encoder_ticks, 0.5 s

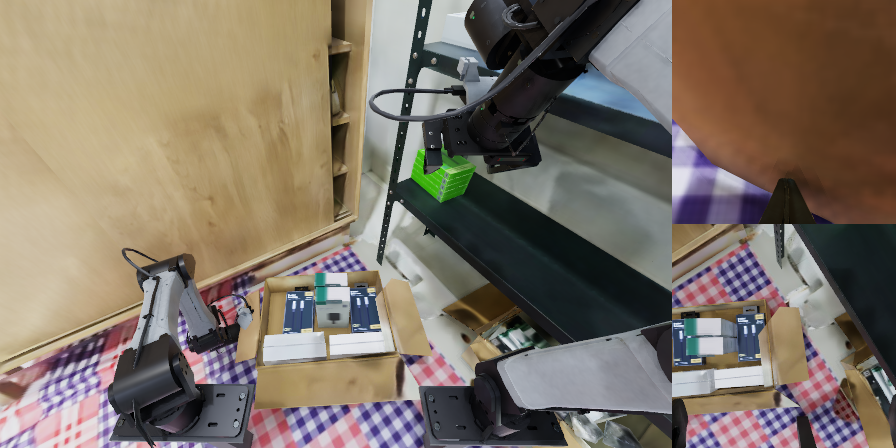R joints 17 76 98 -85 7 15, 265 -191 696, 46 1 -89, 1 -100 -1, 98. L joints 27 196 82 46 65 75, 319 242 52, 55 -74 -40, -83 -55 -13, 0. Camera -99 -5 931, 71 1 -70, 1 -100 -1
2240,2917,3166,1078,2130,2217,98,2357,4276,2978,2566,2785,2898,0

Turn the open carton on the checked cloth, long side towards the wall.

2240,2917,3166,1078,2130,2217,98,2273,4286,2968,2609,2855,2843,0
